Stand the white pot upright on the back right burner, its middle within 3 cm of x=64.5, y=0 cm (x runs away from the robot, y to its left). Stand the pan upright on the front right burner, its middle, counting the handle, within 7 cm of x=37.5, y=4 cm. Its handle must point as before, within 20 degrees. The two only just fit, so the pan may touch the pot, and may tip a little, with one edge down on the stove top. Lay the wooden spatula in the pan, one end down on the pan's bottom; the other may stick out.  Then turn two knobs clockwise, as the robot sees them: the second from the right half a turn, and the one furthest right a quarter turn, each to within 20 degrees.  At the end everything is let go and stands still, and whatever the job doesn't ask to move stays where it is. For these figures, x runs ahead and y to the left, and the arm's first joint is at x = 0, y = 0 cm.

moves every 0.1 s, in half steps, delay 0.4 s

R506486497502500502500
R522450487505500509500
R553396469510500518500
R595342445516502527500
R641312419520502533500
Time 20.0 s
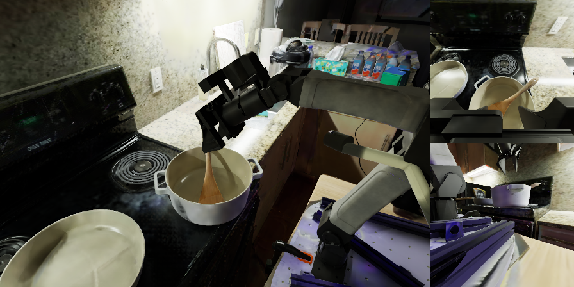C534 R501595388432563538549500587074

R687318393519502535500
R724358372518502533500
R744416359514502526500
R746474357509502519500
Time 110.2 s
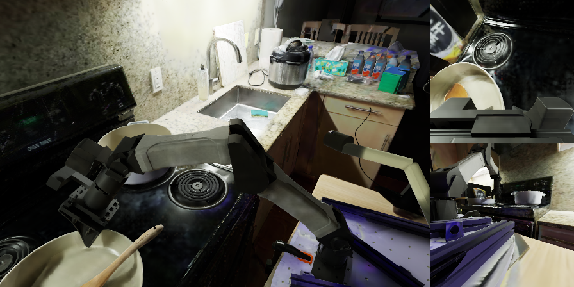C534 R428636346439577483505525597046

hold
hold
R502500498500500500460
R502502498500500500460
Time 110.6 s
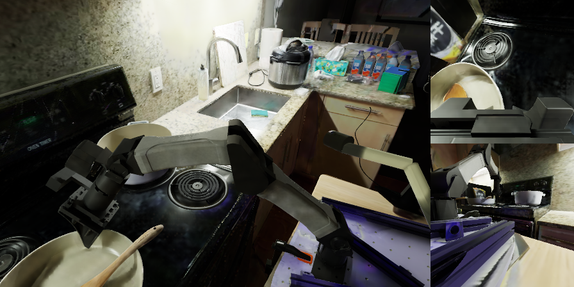C534 R428637346439577483505526597046

R502500498500500500468
R504502501500500500489
R504502499500500500495
R502500498500500500495
R504500501500500498495
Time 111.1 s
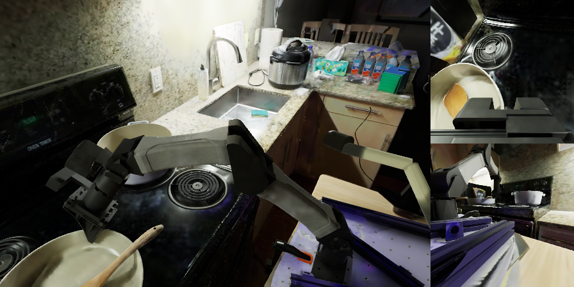C534 R428637346439577483505526596008

R504500501
R504500501
R504500501
R504500501
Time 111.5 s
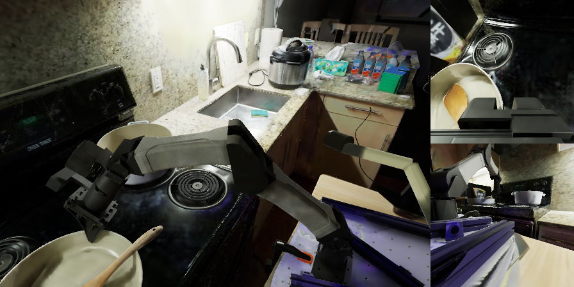C534 R428637346439577482505526596005

R504500501
R504500501
R508490503
R509480505
R515474510
R520470517
R523466523500500498496
R530464528
R545464539501498496496
R555464552503500494496
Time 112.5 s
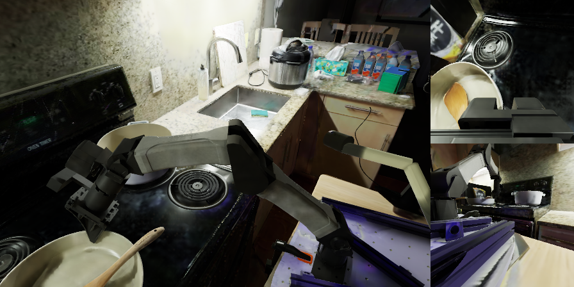C534 R429637346440578482505526596005

R567462568503500494496
R571460583503500494497
R552462574
R556460573504496499497
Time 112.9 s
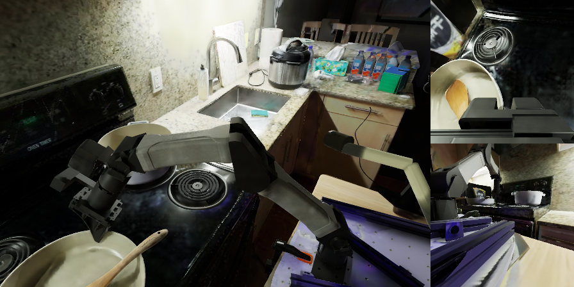C534 R433637346444580479504528596004

R560458565504492501498
R548458547504492503498
R555458552504492501497
R560458559504490501497
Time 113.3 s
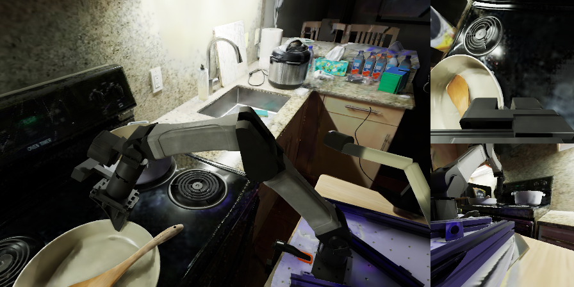C534 R442637355449584480508528596003

R548458545504490503498
R555458552504490503497
R561456557502488502498
R550456543501490504498
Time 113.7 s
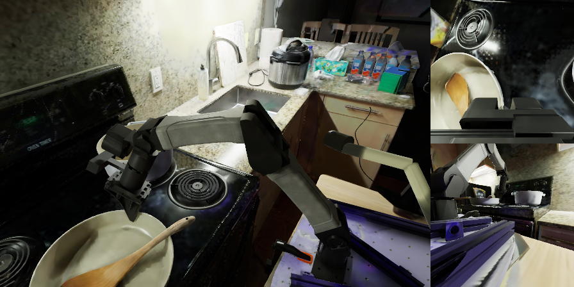C534 R449637361453586480510527596003

R558456550502490502498
R559456557504492503498
R542454546505492507498
R548456557505492507498
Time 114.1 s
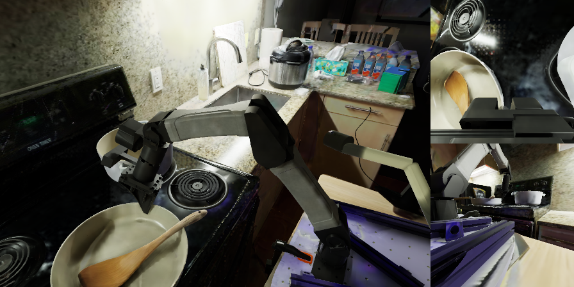C534 R457637368458588479509528596003

R554458562505492507498
R542460546503494506498
R543460556503494508498
R542460562504494513497
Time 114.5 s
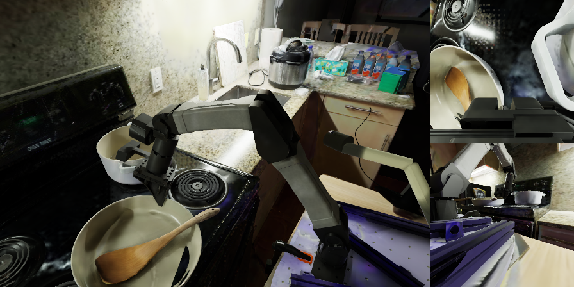C534 R466637375463590477509528596003

R526460548504492517497
R532460559504494517497
R535456569504494517497
R523456552503494519497
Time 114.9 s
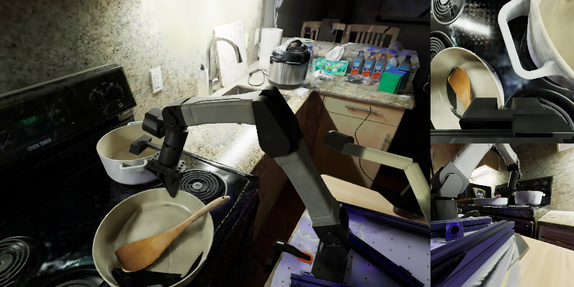C534 R473637382466591477510528596004

R527456564506494517497
R536462586512496516496
R533464583514496514496
R539470598516498514496
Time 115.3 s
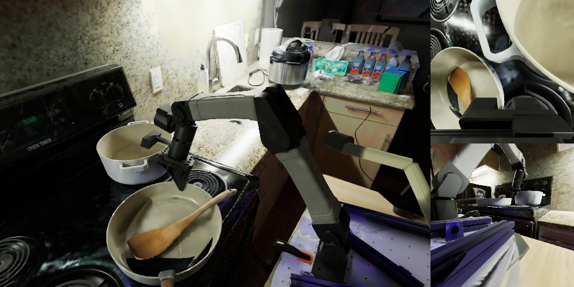C534 R478637389466590475510530595004

R538474600516496512496
R522476574514494512496
R523480578512494514496
R527486581510494514496
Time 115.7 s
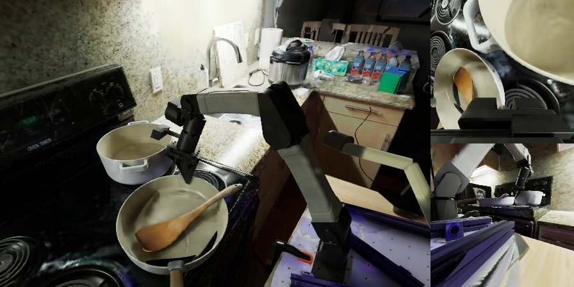C534 R483635396463589473510533594005

R517488563509494511496
R524488574508496513496
R531490583509496511496
R523492570507496511496
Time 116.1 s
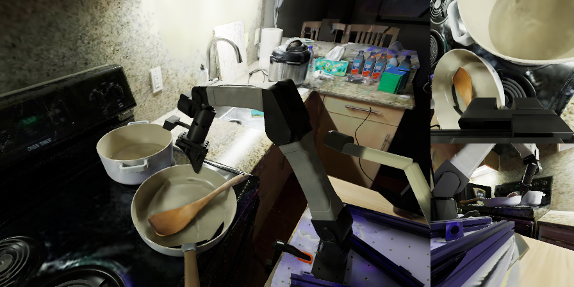C534 R489634406462589476511530595005

R528496577509498511496
R530500573509498509496
R528504573507498507496
R522504562509498507496
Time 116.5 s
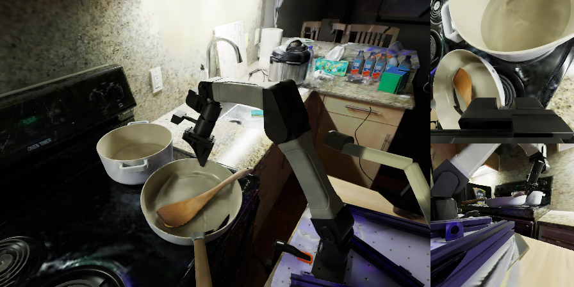C534 R493633414460588476510530595004

R520506557509498507496
R519506553509498505496
R517508555509498505496
R517508555511500506496
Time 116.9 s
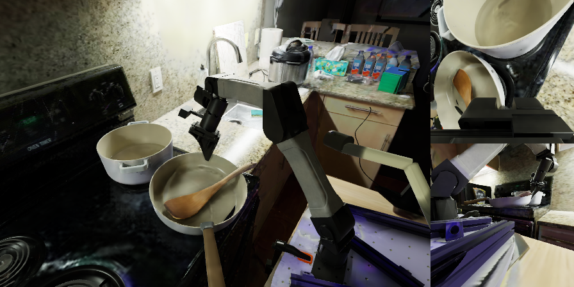C534 R497633421458587476509531595005

R513506550511500508496
R511506550513500508496
R509508550513498508496
R509510550513498508496
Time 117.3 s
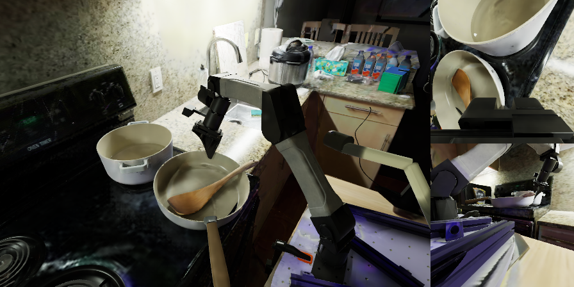C534 R499634424458587475509532594004

R509512552513498506496
R509510550513498506496
R505508547515498508496
R504506545515498508496
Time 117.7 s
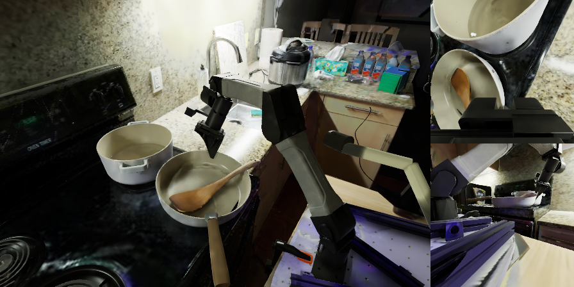C534 R500635426458587474510533594004

R504504543515498508496
R502504543515496508496
R502504543515496508496
R500504540515498508496
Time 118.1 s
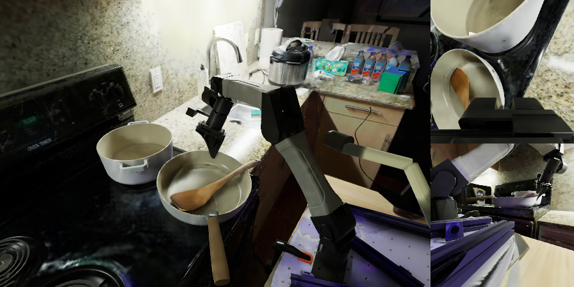C534 R501635427458587474510533594004

R497504534513498506496
R493504523510498503497
R492502511
R496502501
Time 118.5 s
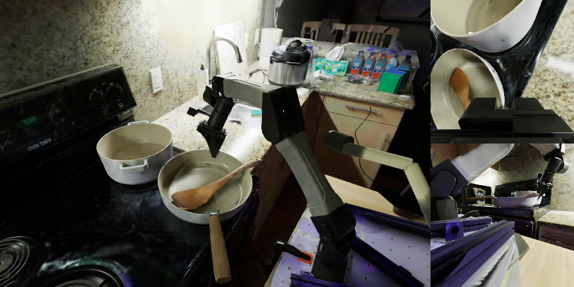C534 R502635429457587475509532594004

R499502496
R499502494
R499502494
R499502494
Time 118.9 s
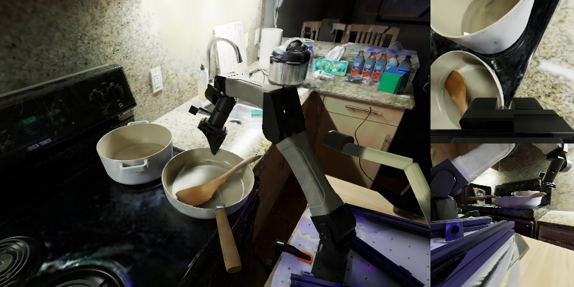C534 R502636433455587479508527596003

R499500494
R501502494
R503500496
R503500496
R503500496
R503502496
R503502496
R503500496
R503500496
R503500496
R503500496498502500540
R503500496498502500540
R501500496498500500533
R499500492496500501511
R499500490
R501500490
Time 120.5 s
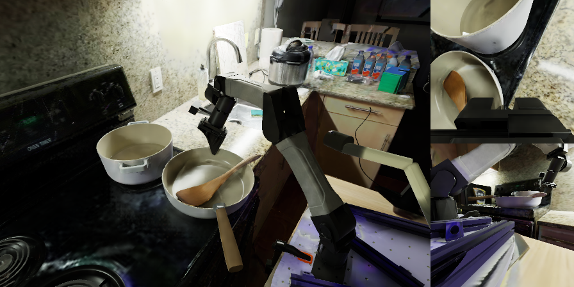C534 R502636434456587480508526596020

R499498490
R497494494
R494492497
R496492497
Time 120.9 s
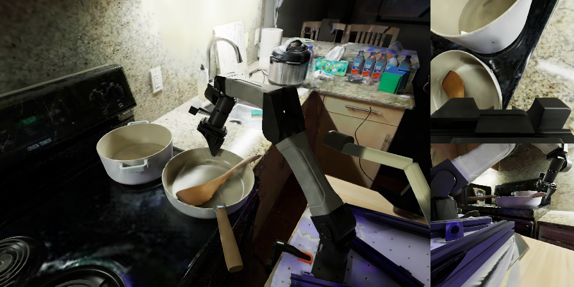C534 R502636434456588481509526596042

R500450500505502507500
R504408503511504510500
R511388495514496516500
R515378492515488522500
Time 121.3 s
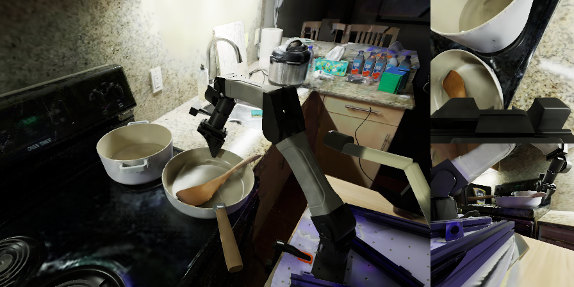C534 R502637433456587479508527596042

R525408477511476526500
R528446470504466527500
R528482459500458528500
R525500453498454530500
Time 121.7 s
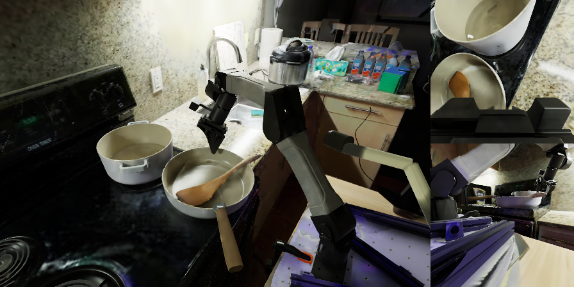C534 R502630432453586480507526596042

R521500452501456535500
R514488456506458541500
R510476457512460546500
R508472461515462551500
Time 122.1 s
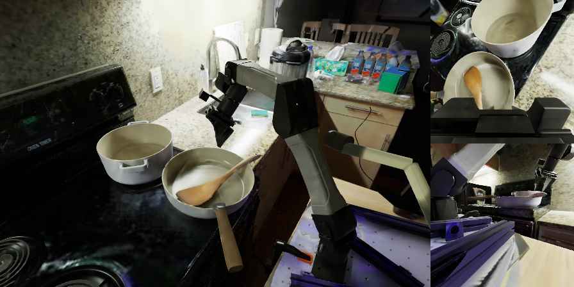C534 R506624428446580473490526596042

R502474474515472540500
R499476476515478538500
R499478478515482536500
R501478476513482534500
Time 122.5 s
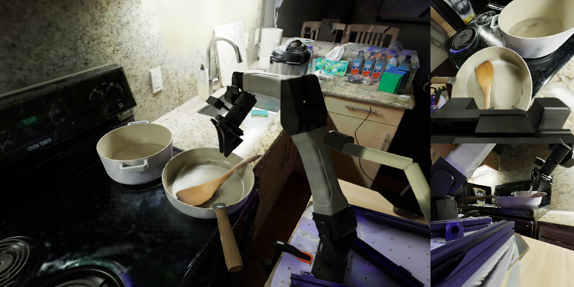C534 R510627420441569459468527591042

R499476490514488528500
R499476494514490526500
R500478488513492524500
R502478486513492524500
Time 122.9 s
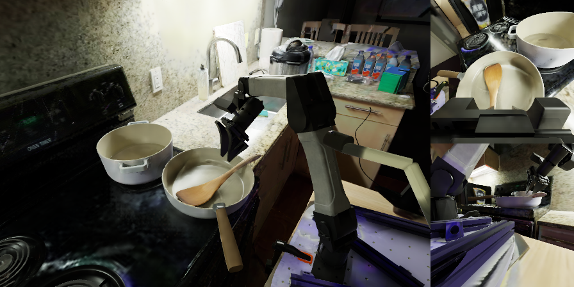C534 R511627414435559453455519587042

R502478486513492524500
R502480488515492524500
R501480490511494520500
R501480496510496516500
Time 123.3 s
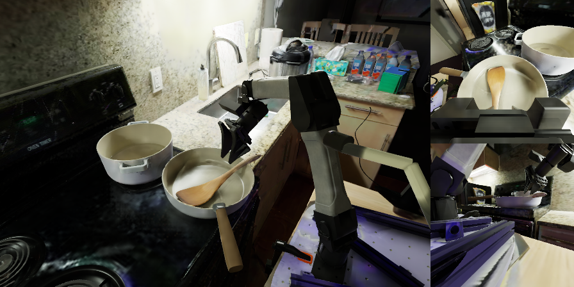C534 R512627412431553451449512585042

R500478502511498510500
R500480502509500507500
R502482500507500505500
R502482500507500505500
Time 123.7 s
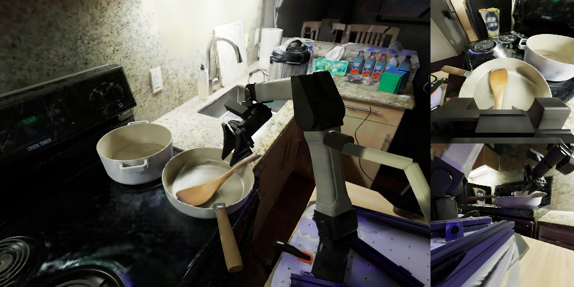C534 R512627409428548450445506584042

R502486502506500503500
R502492502
hold
hold
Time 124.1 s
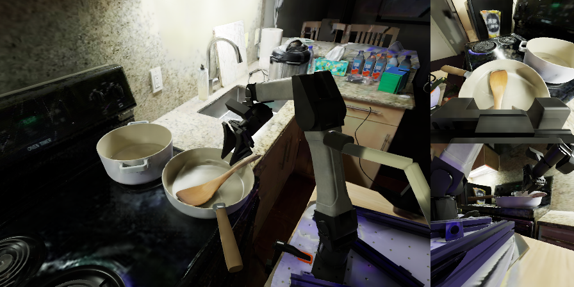C534 R512625409427547450445503583042

hold
R494518485498498500500
R490534470
R488534472498496500500
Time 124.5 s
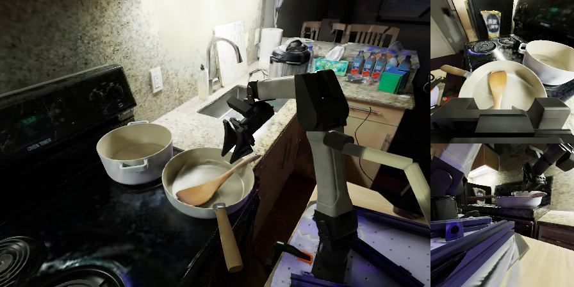C534 R512624409426547451445500583042

R485534478
R479530489
R484534486502498502500
R485522492
R486518498
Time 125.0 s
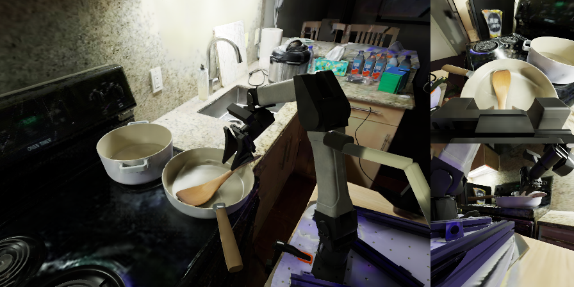C534 R512628405427546450444503583042

R486518498
R489522494
R491518493
R491518495
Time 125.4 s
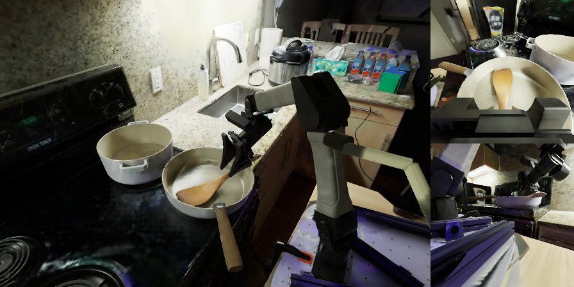C534 R511632403427546449443501582042

R490518497
R491522495
R491518495
R491516495
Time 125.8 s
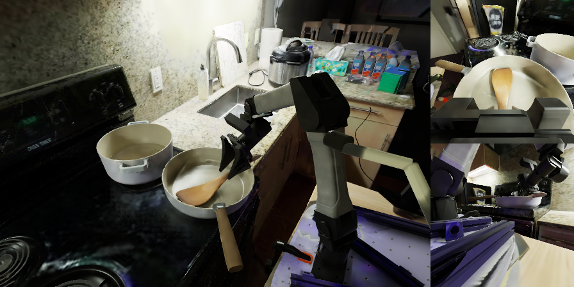C534 R510635403427546450443500582042

R493512495
R493510495
R495510493
R495510493
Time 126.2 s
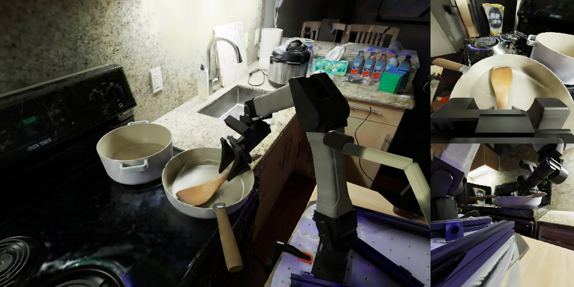C534 R510636403427546450443499582042

R497510494
R499508496
R500508498
R500506500
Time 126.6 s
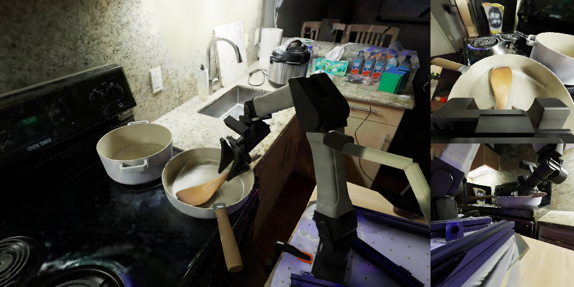C534 R509637403427547450443499582042

R500506500
R500506500
hold
hold
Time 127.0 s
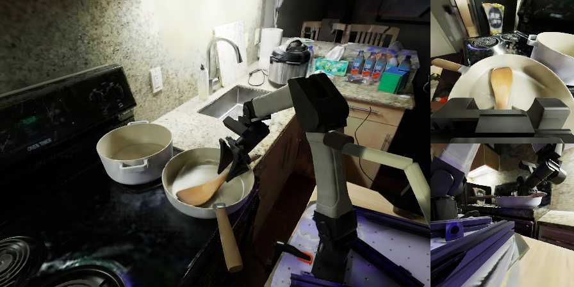C534 R509637403427546450443500582042

hold
hold
R500498500500498500460
R500500500500498500460
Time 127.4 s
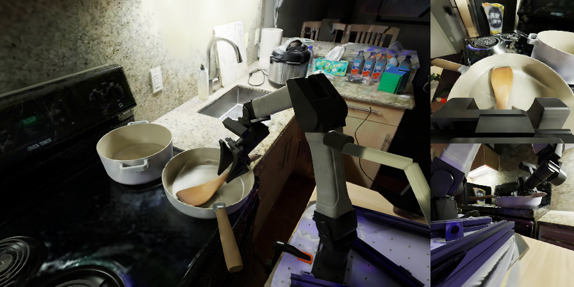C534 R509638403427546449443501582042

R500498500500498500473
R499496504502500500485
R499498504502500500485
R499498504502500500485
R499498504
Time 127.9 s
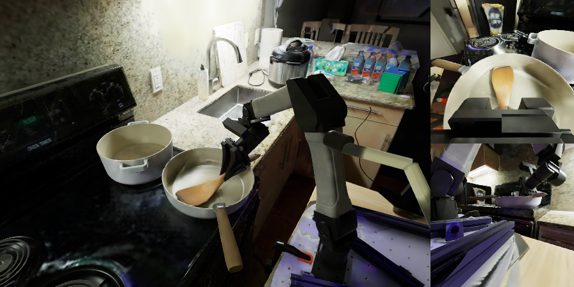C534 R509638402427546449443502582016

R499498504
hold
hold
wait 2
R502482500498500500490
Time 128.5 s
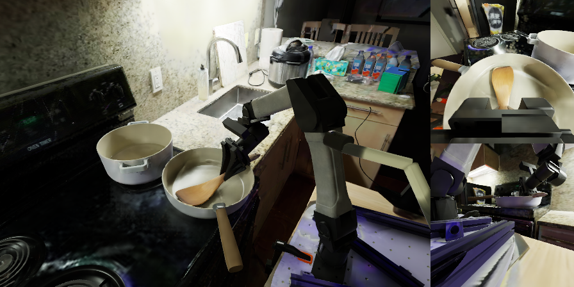C534 R509638402427546449443502582016

R502464502496502499490
R502436502492506501490
R502416498488508502490
R490402488485506506490
R478390481484506512490
R447388474489498521490
